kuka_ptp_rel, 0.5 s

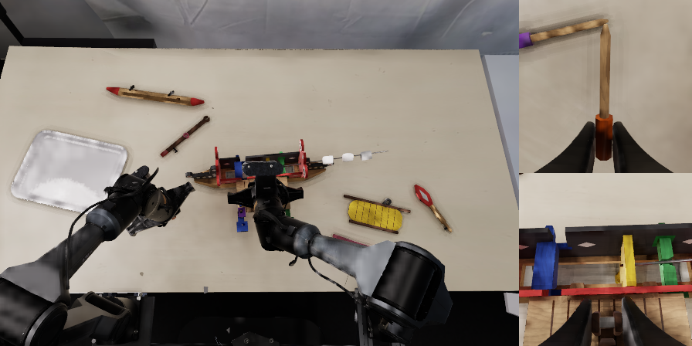R joints 59 103 -55 -57 36 101, 290 -22 92, 64 5 -77, 8 -100 0, 20. L joints -25 84 -41 0 45 -62, 223 194 73, 11 -6 -99, 61 -79 11, 10. Camera 7 2 933, 34 -2 -94, 0 -100 2

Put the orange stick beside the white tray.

R: GRIP(0.0)
L: PTP_REL {A1 8.57, A2 7.40, A3 -7.80, A4 0.04, A5 0.96, A6 28.69}
L: GRIP(0.0)
